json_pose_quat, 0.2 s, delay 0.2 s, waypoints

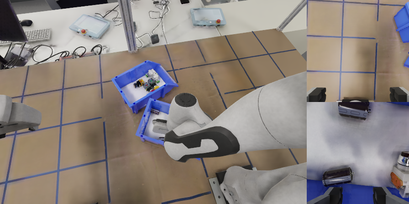R 262 -115 109, -22 7 -97, -39 -92 2, 36. L 328 373 387, 0 -2 -100, 3 -100 2, 78. Camera 152 9 799, 40 -9 -91, -21 -98 0
{"right": {"position": [0.262, -0.115, 0.109], "rotation": [0.014, -0.973, 0.198, 0.115], "gripper": 0.036}, "left": {"position": [0.328, 0.373, 0.387], "rotation": [0.011, 1.000, 0.016, 0.001], "gripper": 0.078}}

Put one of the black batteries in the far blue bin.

{"right": {"position": [0.268, -0.096, 0.109], "rotation": [0.033, -0.972, 0.192, 0.130], "gripper": 0.069}}
